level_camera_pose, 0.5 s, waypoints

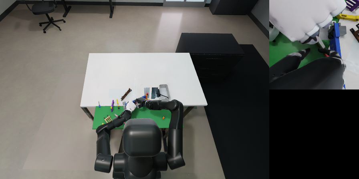R 15 1155 586, -48 86 -16, -40 -5 92, 18, tips 2 93 166, 2 132 184, -10 96 122, -27 101 119, -48 106 117. L -38 1160 567, -30 90 32, 64 -6 76, 14, tips -4 107 162, -3 143 171, 7 110 114, 24 113 115, 42 111 114. Camera 1249, 1 83 56, 100 -1 0
R504789397452586484460495592018t500500500i500500500m500500500r500500500l500500500 L491790392470590532564494576014t500500500i500500500m500500500r500500500l500500500

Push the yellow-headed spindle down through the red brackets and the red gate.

R504789397452586484460495592023t500501500i500499500 L491790392469590530560493580000
